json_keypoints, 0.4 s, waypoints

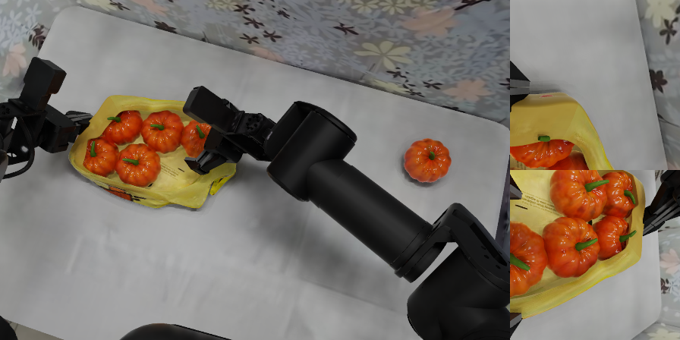R 393 204 54, 6 71 -70, 100 -9 0, 104. L 357 427 54, 51 -17 -84, -31 -95 0, 2. Camera 157 16 850, 25 8 -97, 29 -96 0
{"right": {"points": [386.0, 119.3, 138.9, 331.6, 209.4, 54.4, 454.9, 198.8, 54.4]}, "left": {"points": [295.3, 447.2, 154.7, 353.7, 417.0, 53.8, 360.4, 437.9, 53.8]}}

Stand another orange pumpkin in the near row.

{"right": {"points": [384.0, 118.8, 125.4, 353.7, 206.7, 40.7, 428.6, 200.2, 40.6]}, "left": {"points": [295.4, 447.2, 155.0, 354.1, 417.9, 54.0, 360.2, 436.9, 54.0]}}
